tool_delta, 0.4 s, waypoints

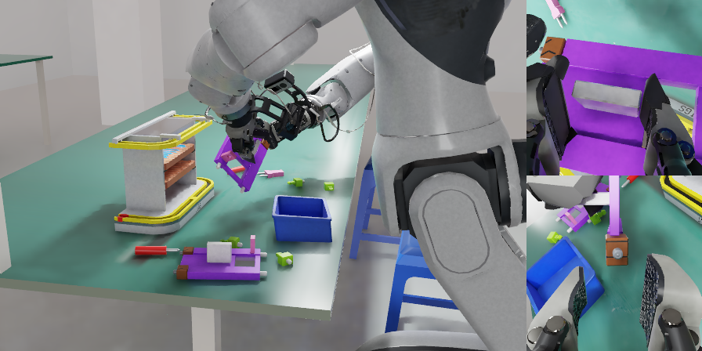R 22 300 1310, -55 16 -82, -72 41 56, 37. L -18 301 1202, 26 71 65, -27 70 -66, 45. Camera 452, 0 29 96, 100 0 0

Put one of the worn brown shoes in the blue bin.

R495499532500501500499 L500500499500500500455
